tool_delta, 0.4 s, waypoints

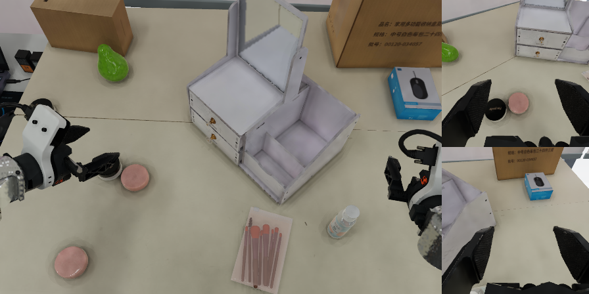R 302 494 259, 19 47 86, 98 -1 -21, 67. L -198 495 298, 58 47 67, 76 -3 -65, 71. Camera 668, 0 86 51, 100 0 0

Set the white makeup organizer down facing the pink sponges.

done
